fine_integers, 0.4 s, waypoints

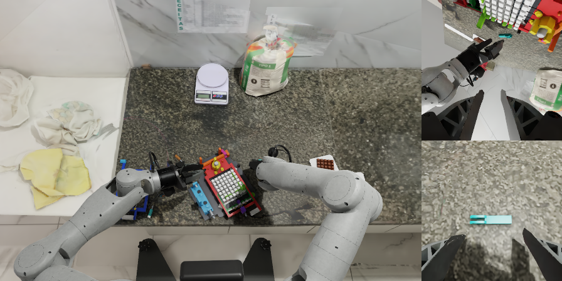R 525 -246 48, 48 -13 -87, -26 -96 0, 78. L 447 16 198, 33 -91 -24, 81 41 -42, 27. Camera 8 12 1236, 47 -2 -88, -2 -100 2
52484,-24561,4837,29428,-3958,7814,7755,44675,1624,19838,7441,18341,-11457,2688

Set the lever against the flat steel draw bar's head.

52861,-24457,5038,29434,-3986,7931,7824,44644,-1153,19036,9676,14747,-11605,2707
